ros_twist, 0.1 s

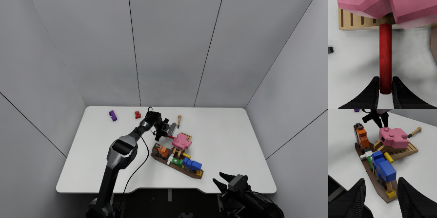R 133 -199 217, 71 55 -45, 62 -79 0, 34. L 439 26 64, 9 -32 -94, -88 43 -23, 12. Camera -101 59 970, 63 -2 -77, 0 -100 2

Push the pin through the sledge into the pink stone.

right_twist: {linear: {x: 0.000, y: 0.000, z: 0.000}, angular: {x: 0.00, y: 0.00, z: 0.00}}
right_gripper: {position: 0.035}
left_twist: {linear: {x: -0.005, y: -0.013, z: 0.003}, angular: {x: 0.00, y: 0.00, z: 0.00}}
left_gripper: {position: 0.000}
